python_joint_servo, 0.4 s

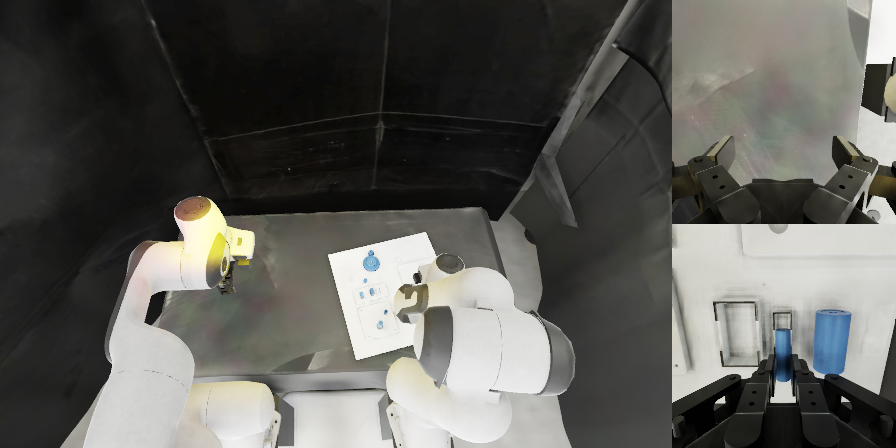R joints -24 -10 10 -174 -3 160 -67, 271 -326 54, -8 -3 -100, 19 -98 1, 13. L joints 0 -41 -1 -153 1 112 45, 331 248 311, 1 2 -100, -100 3 -1, 85. Camera -85 -27 1222, 52 -1 -85, -5 -100 -2
right.servo_j([-0.415, -0.174, 0.180, -3.040, -0.047, 2.799, -1.173])
right.gripper.move(0.013)
left.servo_j([-0.006, -0.722, -0.018, -2.665, 0.010, 1.952, 0.789])
left.gripper.move(0.085)

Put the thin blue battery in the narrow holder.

right.servo_j([-0.430, -0.122, 0.197, -3.019, -0.046, 2.828, -1.169])
right.gripper.move(0.000)
